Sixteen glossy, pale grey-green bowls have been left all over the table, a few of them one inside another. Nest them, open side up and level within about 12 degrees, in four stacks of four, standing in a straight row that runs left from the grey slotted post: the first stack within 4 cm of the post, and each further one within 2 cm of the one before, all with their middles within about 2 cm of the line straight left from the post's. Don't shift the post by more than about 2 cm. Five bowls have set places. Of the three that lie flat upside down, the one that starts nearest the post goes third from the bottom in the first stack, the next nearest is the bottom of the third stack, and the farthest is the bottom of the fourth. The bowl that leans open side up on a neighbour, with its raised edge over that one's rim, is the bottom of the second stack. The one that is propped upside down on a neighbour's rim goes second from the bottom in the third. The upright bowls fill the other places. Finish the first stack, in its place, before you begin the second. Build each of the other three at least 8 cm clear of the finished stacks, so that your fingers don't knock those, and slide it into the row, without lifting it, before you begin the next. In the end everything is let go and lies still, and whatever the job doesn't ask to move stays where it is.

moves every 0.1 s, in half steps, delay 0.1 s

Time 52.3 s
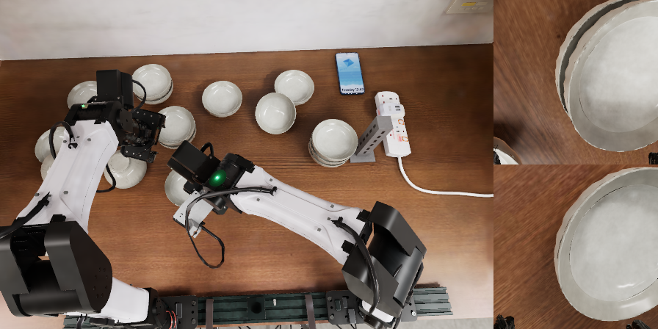C568 R472674301470594518421465551047 L444666331511594531525467591065

R491572506
R496574503
R504562497
R508550497
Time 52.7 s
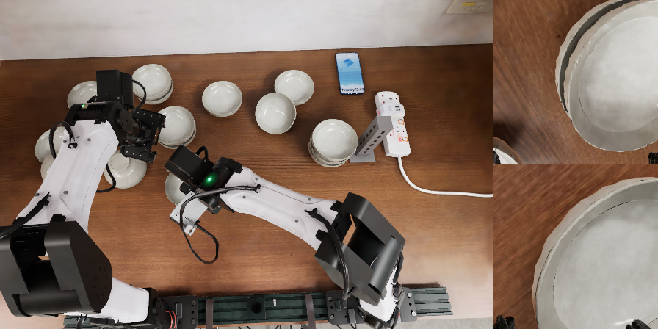C568 R468683302470594518421465551047 L444666331511594531525467591065

R509534494
R509524494
R511520494
R511520494
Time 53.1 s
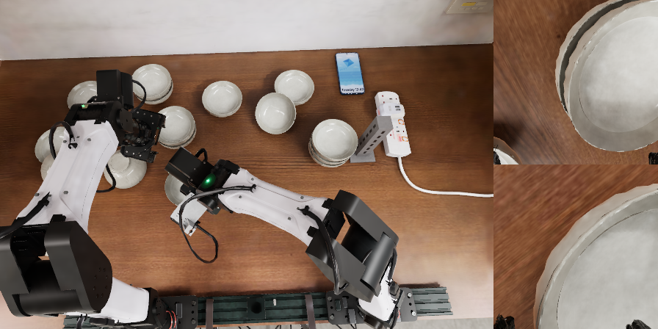C568 R468684303470594518421465551047 L444666331511594531525467591065

R511520494
R511520494
R509516494
R506508497
R502504500
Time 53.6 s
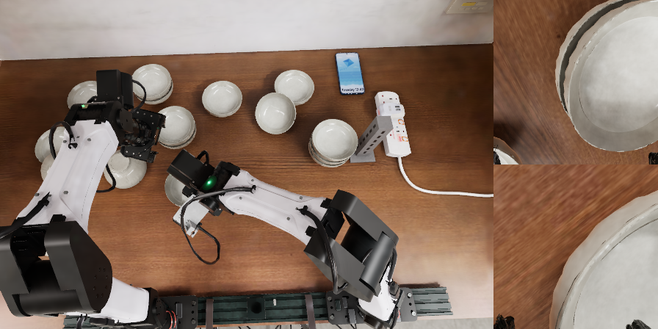C568 R469687302472594517421467551047 L444666331511594531525467591065

hold
hold
hold
R502500500500500500460
R502500500500500500460
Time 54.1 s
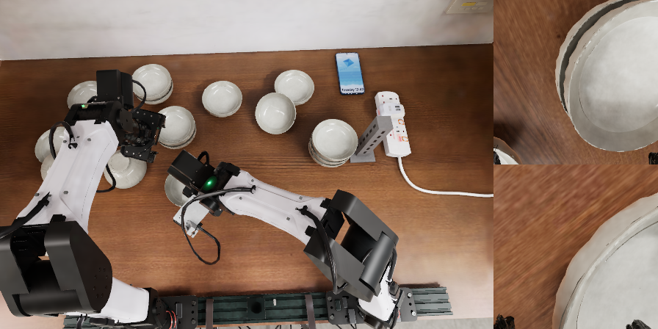C568 R469687302472594517421467551024 L444666331511594531525467591065

R500500500500500500477
R500498500500500500491
R502490502500500500491
R502484502500500502491
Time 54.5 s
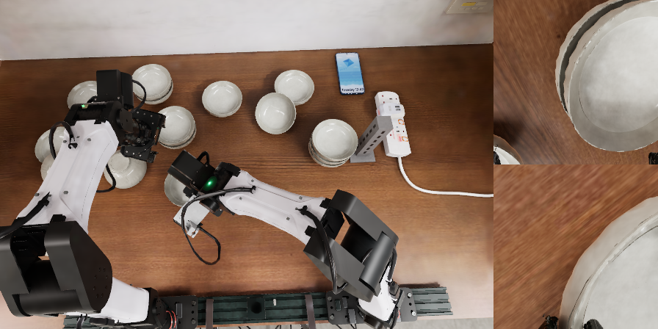C568 R469687302472594517421467551010 L444666331511594531525467591065

R518462507501502504491
R531442513503504506491
R559412522506508511491
R577382535511512516491
R600362549514518520491
R613360551516520521491
